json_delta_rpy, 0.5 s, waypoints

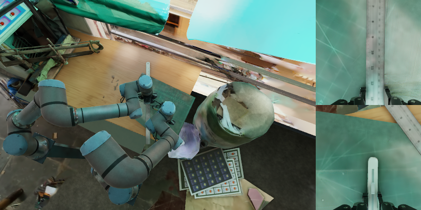R 497 -402 21, 0 0 -100, 23 97 0, 16. L 598 -222 16, 0 0 -100, -40 92 0, 30. Camera 212 -455 1273, 28 11 -95, 38 -93 0

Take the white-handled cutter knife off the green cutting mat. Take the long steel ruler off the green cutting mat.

{"right": {"position": {"x": 0.7, "y": 0.1, "z": 26.0}, "rotation": {"roll": 0.0, "pitch": -0.1, "yaw": 0.0}, "grip": 0.00}, "left": {"position": {"x": -0.3, "y": -0.5, "z": 25.1}, "grip": 0.00}}
